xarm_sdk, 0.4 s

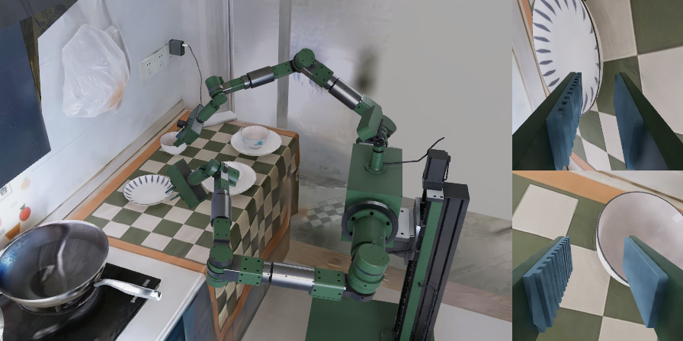R 832 -262 96, 66 -10 -75, 6 -98 19, 36. L 752 44 69, 64 -32 -70, -63 32 -71, 23. Base. Head -7 39. Camera 144 1452 1198, 18 -81 -56, -98 -21 0
right.set_servo_cartesian([831.5, -261.9, 96.1, 165.9, -39.5, 12.8])
right.set_gripper_position(354)
left.set_servo_cartesian([751.8, 44.2, 68.9, -134.6, 0.0, -116.8])
left.set_gripper_position(222)
base.move(0.0, 0.0, 0.0)
head.move(-7.3, 39.0)

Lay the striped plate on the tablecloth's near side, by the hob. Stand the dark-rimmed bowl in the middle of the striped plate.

right.set_servo_cartesian([854.4, -268.3, 70.6, 165.7, -39.5, 12.4])
right.set_gripper_position(353)
left.set_servo_cartesian([774.0, 33.0, 48.0, -134.5, 0.0, -116.6])
left.set_gripper_position(221)
head.move(-7.3, 38.9)
